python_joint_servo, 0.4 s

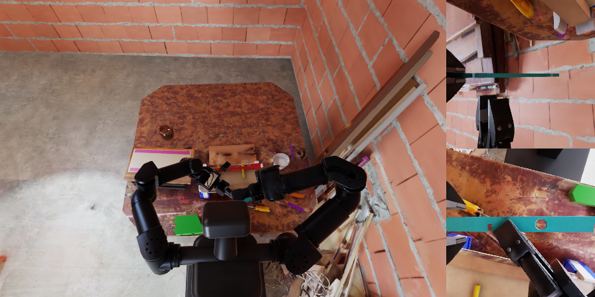R joints -122 -50 109 -151 -78 69 18, 269 -143 215, 10 11 -99, 96 24 13, 32. L joints -74 27 -98 -82 128 61 -33, 271 -78 178, -58 -80 -15, -10 -11 99, 6. Camera -90 4 1328, 49 -1 -87, -4 -100 -1
right.servo_j([-2.132, -0.870, 1.900, -2.635, -1.365, 1.200, 0.310])
right.gripper.move(0.032)
left.servo_j([-1.286, 0.470, -1.715, -1.427, 2.233, 1.065, -0.581])
left.gripper.move(0.006)

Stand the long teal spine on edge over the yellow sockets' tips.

right.servo_j([-2.190, -0.873, 1.928, -2.638, -1.381, 1.178, 0.324])
right.gripper.move(0.034)
left.gripper.move(0.000)
